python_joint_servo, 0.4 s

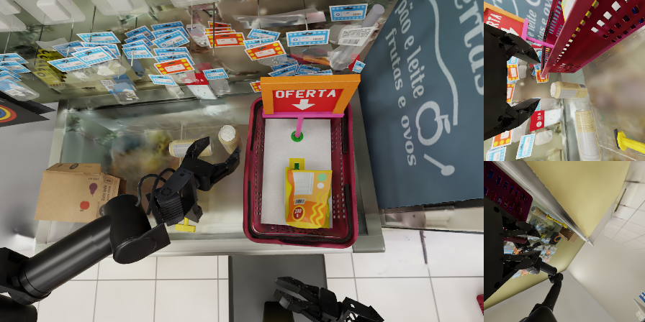R joints 15 -47 66 -92 111 34 -46, 110 -10 116, 38 92 11, -57 14 81, 34. L joints -53 64 -75 -120 -94 -15 -33, 513 129 222, 75 -38 -55, 39 92 -10, 90. Camera 296 -6 882, 24 12 -96, -1 -99 -13
right.servo_j([0.268, -0.823, 1.152, -1.609, 1.940, 0.598, -0.794])
right.gripper.move(0.034)
left.servo_j([-0.933, 1.119, -1.315, -2.100, -1.646, -0.263, -0.572])
left.gripper.move(0.090)

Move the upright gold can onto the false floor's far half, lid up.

right.gripper.move(0.035)
left.servo_j([-0.855, 1.022, -1.363, -1.973, -1.774, -0.216, -0.667])
left.gripper.move(0.091)
